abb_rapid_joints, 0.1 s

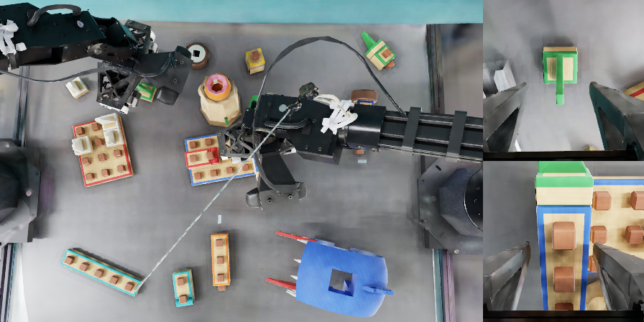R joints -14 20 8 3 62 -116, 95 -58 66, -3 0 -100, -19 98 1, 47. L joints 36 8 26 0 42 53, 217 177 62, 0 0 -100, -96 30 0, 47. Camera -13 -23 721, 12 0 -99, 2 -100 0
T_ROB_R: MoveAbsJ [-14.0,20.2,7.7,2.5,62.4,-116.3], vmax, fine, tool0;
T_ROB_R: g_MoveTo 46.9;
T_ROB_L: MoveAbsJ [36.3,8.1,25.7,0.5,42.2,53.3], vmax, fine, tool0;
T_ROB_L: g_MoveTo 47.1;

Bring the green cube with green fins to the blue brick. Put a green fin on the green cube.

T_ROB_R: MoveAbsJ [-13.4,16.6,6.1,0.8,66.3,-115.0], vmax, fine, tool0;
T_ROB_R: g_MoveTo 47.5;
